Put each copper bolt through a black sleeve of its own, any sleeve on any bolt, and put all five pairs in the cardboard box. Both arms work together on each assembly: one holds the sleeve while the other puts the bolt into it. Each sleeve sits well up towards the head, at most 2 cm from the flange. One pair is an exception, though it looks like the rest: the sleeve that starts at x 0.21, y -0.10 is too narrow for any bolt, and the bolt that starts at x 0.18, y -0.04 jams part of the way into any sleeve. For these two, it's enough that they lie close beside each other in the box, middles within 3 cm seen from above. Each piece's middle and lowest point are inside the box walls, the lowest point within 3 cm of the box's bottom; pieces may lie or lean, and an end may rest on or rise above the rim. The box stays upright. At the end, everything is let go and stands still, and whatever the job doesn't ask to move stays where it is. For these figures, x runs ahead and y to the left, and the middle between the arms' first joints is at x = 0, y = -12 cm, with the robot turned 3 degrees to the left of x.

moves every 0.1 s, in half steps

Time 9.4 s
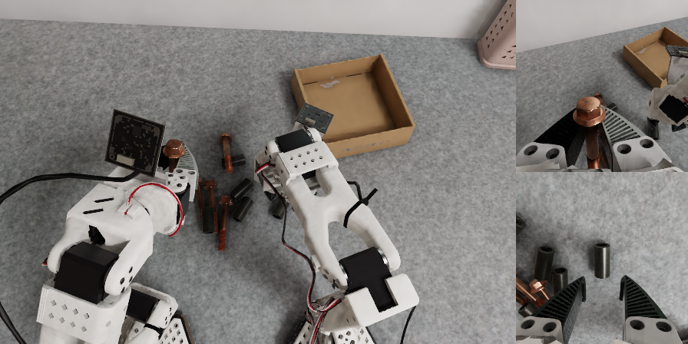C565 R513627298500600502588502453030 L489587299529552580594499467000

L498486501508498498500
L498486501506500498500
L498486501508500498500
L498490501
L498494501
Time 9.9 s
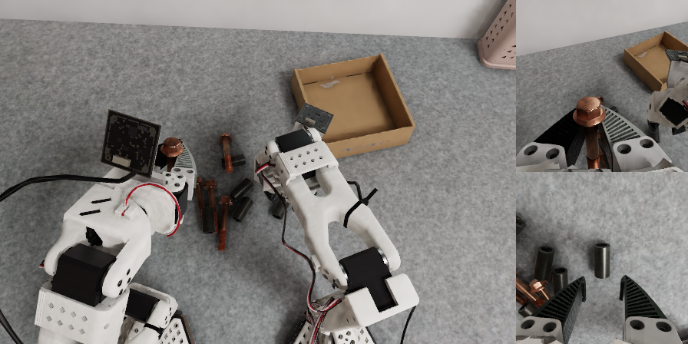C565 R513627298500600502588502453030 L489586299529550582594499467000

L500496500
hold
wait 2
R497516497500500500492
R496530495500498500492
R500530492496498499494
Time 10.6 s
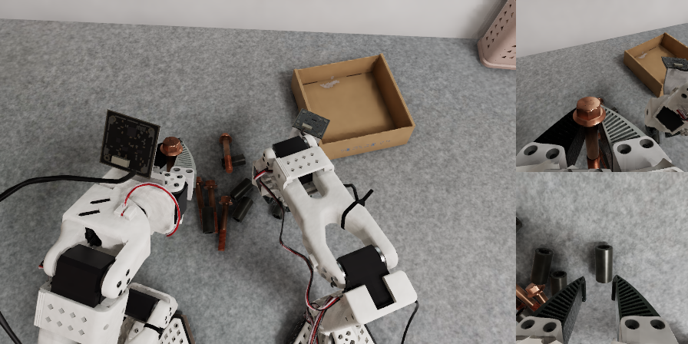C565 R512630297499600503588502453023 L489585299529549582594499467000

R501524496
R499520498
R501518498
R502514499
R501514498
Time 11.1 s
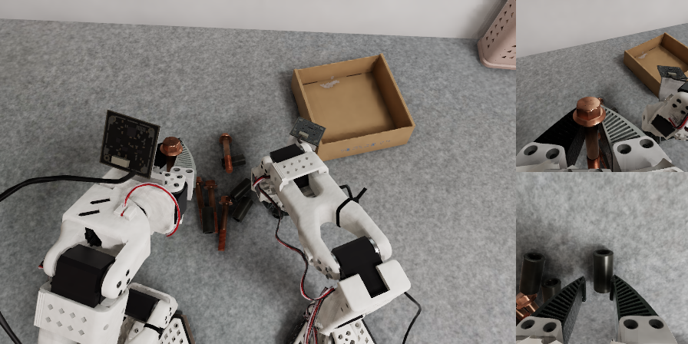C565 R512635297499600503589502454022 L489585299529549582594499467000

R501516498
R501516498
R501508498
hold
hold
